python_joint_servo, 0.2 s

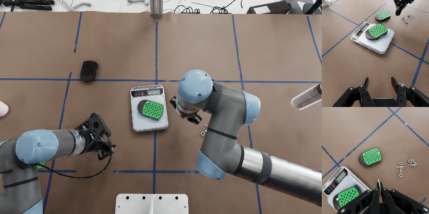R joints 28 -55 100 -95 103 112, 409 -117 83, 7 -3 -100, -67 -74 -2, 6. L joints -18 -102 -109 -123 -92 -25, 320 173 56, 22 -30 -93, -81 -58 0, 71. Camera 192 -21 786, 33 -1 -94, 0 -100 1
right.servo_j([0.488, -0.955, 1.742, -1.658, 1.806, 1.955])
right.gripper.move(0.006)
left.servo_j([-0.314, -1.785, -1.902, -2.152, -1.602, -0.444])
left.gripper.move(0.071)

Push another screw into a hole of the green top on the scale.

right.servo_j([0.549, -0.906, 1.611, -1.329, 2.044, 2.597])
right.gripper.move(0.000)
